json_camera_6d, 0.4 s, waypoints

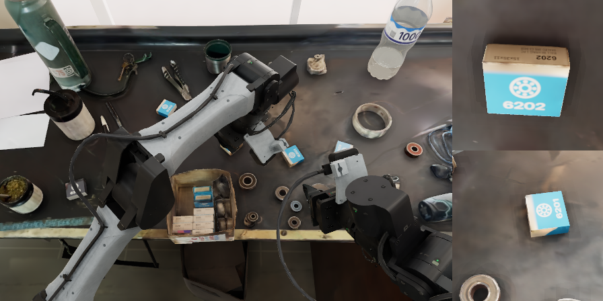R 182 65 613, -24 -38 89, 95 -30 13, 63. L 18 -38 750, -18 26 95, -68 66 -31, 64. Camera 708, -3 -49 -87
{"right": {"position": [0.182, 0.065, 0.613], "rotation": [-0.215, -0.878, -0.429, 0.946, -0.296, 0.133], "gripper": 0.063}, "left": {"position": [0.018, -0.038, 0.750], "rotation": [0.707, 0.705, -0.058, -0.685, 0.661, -0.306], "gripper": 0.064}}

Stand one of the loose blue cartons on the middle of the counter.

{"right": {"position": [0.191, 0.068, 0.613], "rotation": [-0.191, -0.879, -0.438, 0.957, -0.265, 0.114], "gripper": 0.063}, "left": {"position": [0.024, -0.037, 0.753], "rotation": [0.669, 0.742, -0.051, -0.716, 0.625, -0.312], "gripper": 0.064}}
